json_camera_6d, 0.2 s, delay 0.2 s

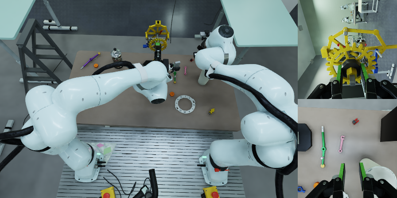R 328 -257 1079, -4 11 99, 100 -5 4, 32. L 48 -290 946, 1 -89 46, -2 46 89, 39. Camera 1050, 1 -44 -90
{"right": {"position": [0.328, -0.257, 1.079], "rotation": [-0.055, -0.993, 0.106, 0.998, -0.050, 0.043], "gripper": 0.032}, "left": {"position": [0.048, -0.290, 0.946], "rotation": [1.000, 0.016, 0.012, -0.018, 0.459, 0.888], "gripper": 0.039}}

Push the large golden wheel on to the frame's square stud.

{"right": {"position": [0.328, -0.257, 1.079], "rotation": [-0.055, -0.993, 0.106, 0.998, -0.050, 0.044], "gripper": 0.032}, "left": {"position": [0.048, -0.309, 0.947], "rotation": [1.000, 0.019, 0.013, -0.020, 0.448, 0.894], "gripper": 0.000}}
